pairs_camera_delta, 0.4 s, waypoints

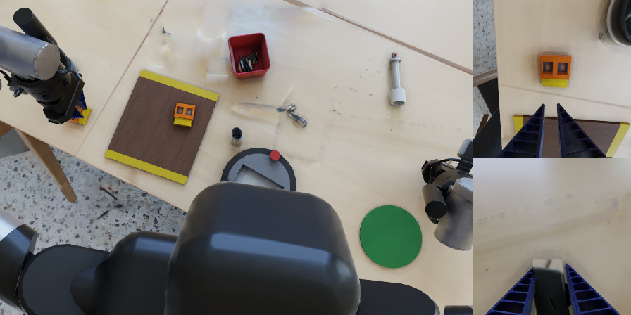R 513 27 977, 36 -32 88, 88 43 -21, 42. L -377 -111 969, -2 26 97, 25 -94 25, 19. Camera 983, 0 -22 -98

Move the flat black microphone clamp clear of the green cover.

R: position x=+1 y=+0 z=+3 rotation rx=+0.2 ry=+0.1 rz=+0.0 grip=-42 | L: position x=-24 y=-8 z=+3 rotation rx=+0.9 ry=+0.8 rz=+0.9 grip=-1
